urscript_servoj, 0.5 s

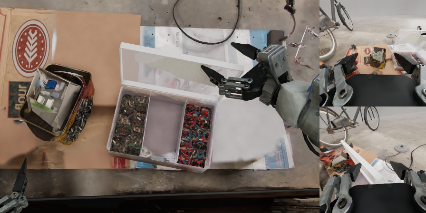R joints -43 46 -2 85 42 -16 -23, 617 -166 215, 68 60 -43, 64 -77 -6, 83. L joints 103 -73 -33 -127 -13 14 0, 413 221 255, 94 -13 -31, -14 -99 -2, 101. Camera 292 2 849, 33 -8 -94, -1 -100 8
servoj([-0.7545, 0.7978, -0.0293, 1.4766, 0.7296, -0.2847, -0.4030]) # right
rq_move(45) # right
servoj([1.7919, -1.2671, -0.5690, -2.2236, -0.2290, 0.2491, -0.0024]) # left
rq_move(0) # left

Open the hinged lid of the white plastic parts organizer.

servoj([-0.6529, 0.9567, -0.0188, 1.2388, 0.8398, -0.4096, -0.3807]) # right
rq_move(49) # right
